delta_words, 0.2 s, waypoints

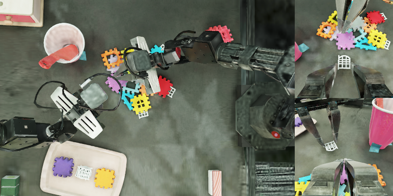R 20 784 93, -81 54 -25, -30 0 95, 0. L -39 801 34, 44 80 41, 69 -1 -72, 26. Camera 840, 13 99 4, 99 -13 0

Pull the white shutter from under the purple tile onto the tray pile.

R left 1 up 1 away 1 tipaway 0 L right 1 up 2 near 2 tipaway 0 close 2
